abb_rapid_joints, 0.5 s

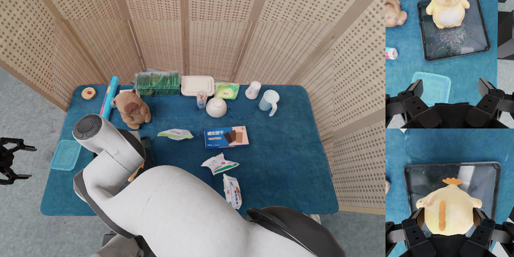R joints 36 18 17 -114 -3 134 84, 370 236 174, -1 6 -100, -96 -27 0, 72. L joints 7 -12 43 -133 -10 111 89, 317 538 259, 7 -36 -93, -99 -14 -2, 85. Camera 236 -32 880, 36 1 -93, 5 -100 1
T_ROB_R: MoveAbsJ [35.9,18.0,17.0,-114.3,-3.5,133.8,83.9], vmax, fine, tool0;
T_ROB_R: g_MoveTo 72.1;
T_ROB_L: MoveAbsJ [6.8,-11.9,42.7,-133.0,-9.8,110.7,89.4], vmax, fine, tool0;
T_ROB_L: g_MoveTo 84.9;

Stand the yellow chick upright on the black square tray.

T_ROB_R: MoveAbsJ [36.2,17.9,16.8,-114.4,-3.5,134.0,84.2], vmax, fine, tool0;
T_ROB_R: g_MoveTo 85.0;
